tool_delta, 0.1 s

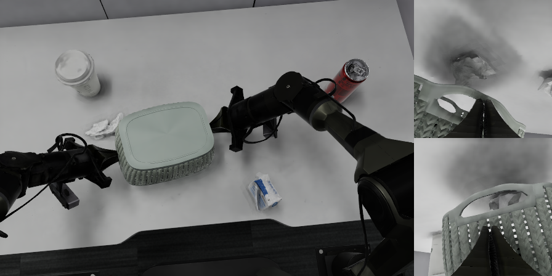R 16 762 232, -67 74 -8, -5 -15 -99, 0. L -204 761 165, 59 75 31, -70 27 67, 0. Camera 859, 0 96 26, 100 0 0

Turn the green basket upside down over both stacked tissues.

R484528518491494499500 L510472527514501502500
